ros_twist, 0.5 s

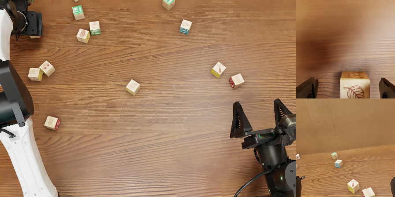R 244 -226 205, 99 14 1, 14 -97 -20, 98. L 577 379 37, 41 -1 -91, -2 -100 0, 62. Camera 28 30 890, 33 -1 -94, -3 -100 0

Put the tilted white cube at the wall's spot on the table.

right_twist: {linear: {x: 0.000, y: 0.000, z: 0.000}, angular: {x: 0.00, y: 0.00, z: 0.00}}
right_gripper: {position: 0.098}
left_twist: {linear: {x: -0.001, y: -0.001, z: -0.002}, angular: {x: 0.00, y: 0.00, z: 0.00}}
left_gripper: {position: 0.062}
